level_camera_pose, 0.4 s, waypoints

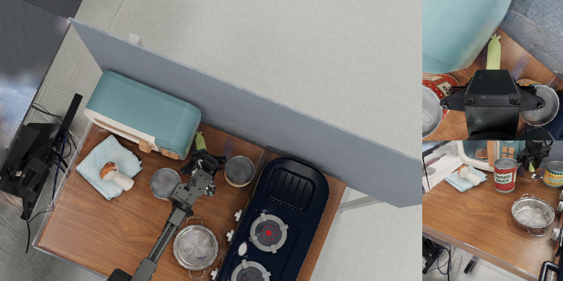R -16 1394 171, 1 95 31, 96 -9 26, 20. Camera 1444, 0 99 16, 100 0 0
R496848293501595531596491526020

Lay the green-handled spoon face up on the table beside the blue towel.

R490834272497595532593491536000
